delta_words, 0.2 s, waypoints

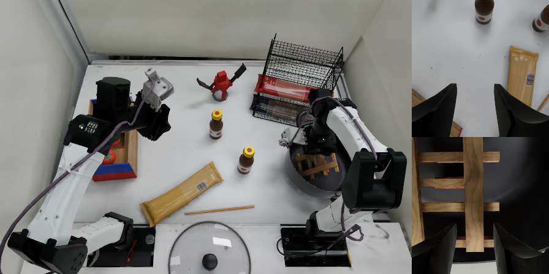R 409 849 435, 15 99 0, 0 0 100, 38. L -116 658 419, 59 58 56, 69 0 -72, 40. Camera 951, 1 87 49, 100 -1 0

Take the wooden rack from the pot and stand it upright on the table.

R left 2 down 2 tipleft 1 close 1 L near 1 tipaway 0 close 1
